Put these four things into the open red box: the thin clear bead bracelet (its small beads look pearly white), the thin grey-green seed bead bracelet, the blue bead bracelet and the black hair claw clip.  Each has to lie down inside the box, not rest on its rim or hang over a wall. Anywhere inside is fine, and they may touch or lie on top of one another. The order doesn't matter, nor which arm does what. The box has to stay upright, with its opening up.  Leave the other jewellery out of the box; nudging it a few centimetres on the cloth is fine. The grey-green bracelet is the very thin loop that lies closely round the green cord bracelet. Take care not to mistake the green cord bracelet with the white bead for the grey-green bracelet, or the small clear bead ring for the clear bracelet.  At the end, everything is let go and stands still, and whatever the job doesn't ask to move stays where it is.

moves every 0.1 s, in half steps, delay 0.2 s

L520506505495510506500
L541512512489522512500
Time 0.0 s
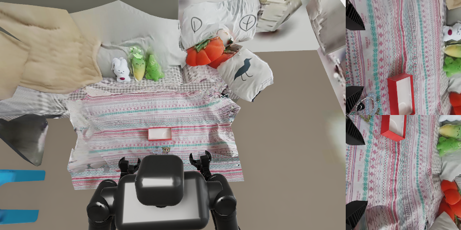C567 R542835323484555582598501519095e562755201 L428842314506559580600501492095e418756195

L569516526485536519493e445524550
L586520532479544525493e441538571
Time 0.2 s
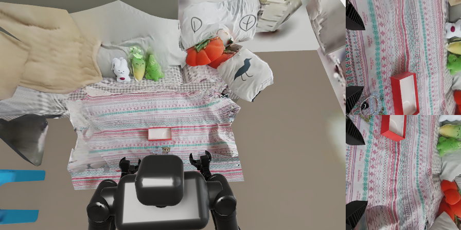C567 R542835323484555582598501519095e562755201 L432844314509564577599505484095e415757197

L596518535478548526489
L602516538478548523492
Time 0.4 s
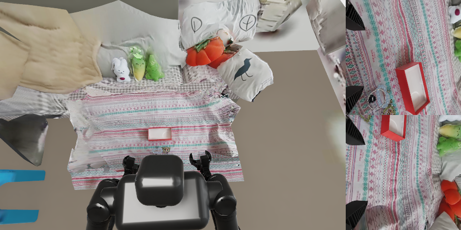C567 R542835323484555582598501519095e562755201 L439848316514571569594512469091e410760203

L599518538478550526491
L599516541478550526494
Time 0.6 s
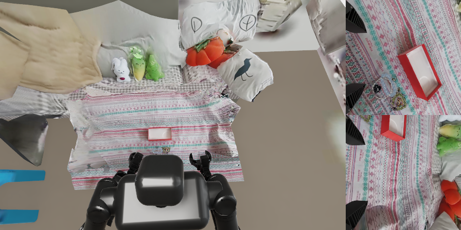C567 R542835323484555582598501519095e562755201 L451851319519581556583517448084e407767216

L600522540478550526491
L599524541478548526493
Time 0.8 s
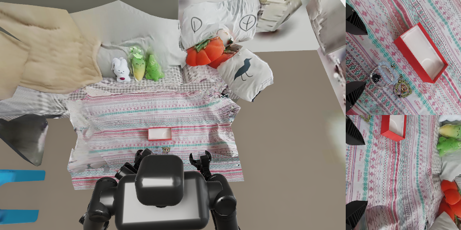C567 R542835323484555582598501519095e562755201 L459853321520586548574519436081e407770227

L596530538478548526491
L590536538480550527494
